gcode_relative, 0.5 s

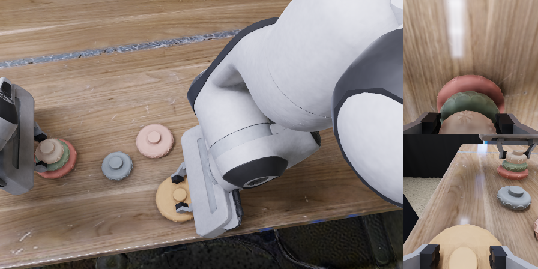R 379 24 34, 0 75 -67, 100 0 0, 46. L 501 276 49, 0 -37 -93, 100 0 -1, 51. Camera 83 34 797, 47 -8 -88, -17 -99 0

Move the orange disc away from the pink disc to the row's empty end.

T1 G91 G1 X0.0 Y0.0 Z0.0 A0.0 B0.0 C0.0 S28.2
T2 G91 G1 X-3.4 Y-0.3 Z4.6 A0.1 B0.1 C-0.1 S77.7
